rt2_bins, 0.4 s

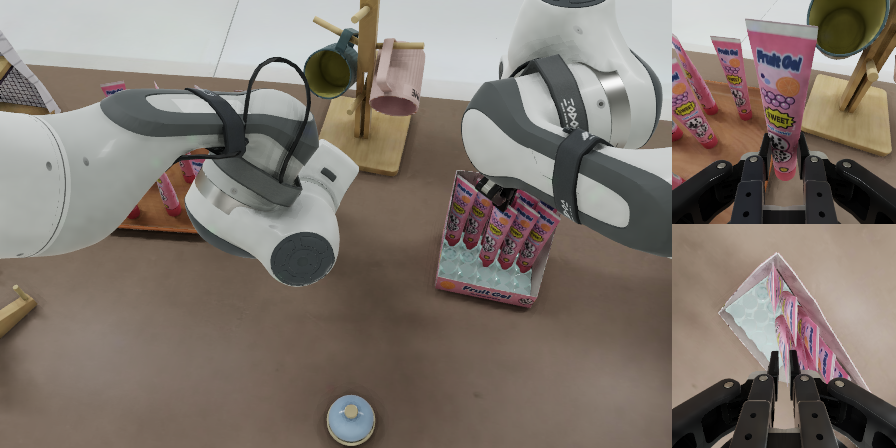R 544 -166 168, 4 -2 -100, 75 -66 4, 12. L 622 146 122, 84 18 -51, 23 -97 2, 26. Camera 2 2 851, 57 7 -82, 12 -99 -1

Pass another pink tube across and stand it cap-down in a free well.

0 126 132 150 129 129 127 169 106 102 142 128 127 112 254
